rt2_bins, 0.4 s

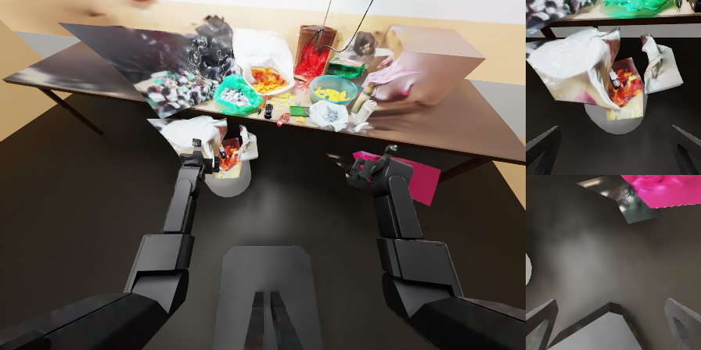R 506 -391 170, 40 -23 -89, -51 -86 -1, 99. L 605 280 161, 84 10 -54, 1 -99 -17, 100. Base. Camera 216 23 681, 50 0 -87, 0 -100 0

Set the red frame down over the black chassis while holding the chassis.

0 128 128 128 128 128 128 2 128 128 128 128 128 128 2 141 119 133
